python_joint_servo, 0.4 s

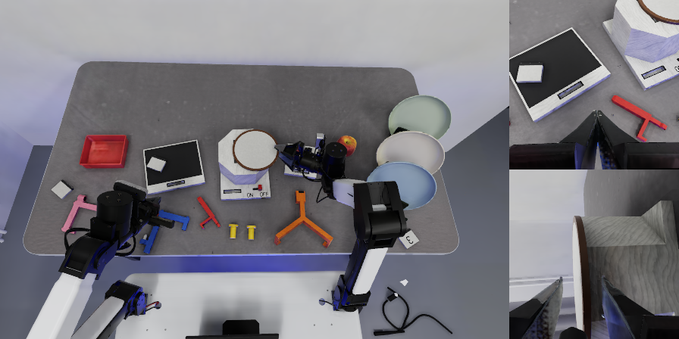R joints 5 116 53 50 -58 76, 443 -117 106, 45 88 -14, -5 -13 -99, 30. L joints -18 46 50 -47 2 2, 241 214 208, 66 -25 -71, -35 -94 1, 0. Camera -1 -6 942, 41 -4 -91, -2 -100 3
right.servo_j([0.093, 2.021, 0.921, 0.867, -1.005, 1.331])
right.gripper.move(0.030)
left.servo_j([-0.306, 0.802, 0.864, -0.814, 0.037, 0.034])
left.gripper.move(0.000)

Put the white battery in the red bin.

right.servo_j([0.111, 2.033, 0.928, 0.880, -0.972, 1.347])
